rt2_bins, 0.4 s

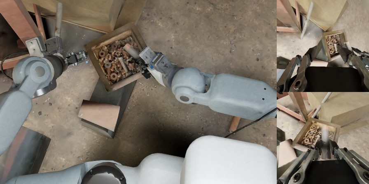R 438 224 306, 41 57 -71, 85 -51 9, 27. L 379 413 372, 48 -17 -86, 37 -85 37, 68. Camera -2 139 1686, 23 4 -97, 19 -98 0

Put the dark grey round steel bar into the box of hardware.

0 135 146 107 128 128 138 255 128 128 128 128 128 128 82
